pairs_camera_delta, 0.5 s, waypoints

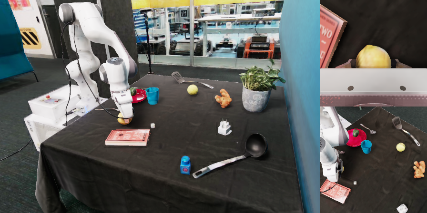R -175 50 989, 6 89 46, -41 -40 82, 61. Camera 527, -7 -89 -46

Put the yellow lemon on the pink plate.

position x=-5 y=-35 z=-14 rotation rx=-0.1 ry=+0.0 rz=-0.2 grip=-41
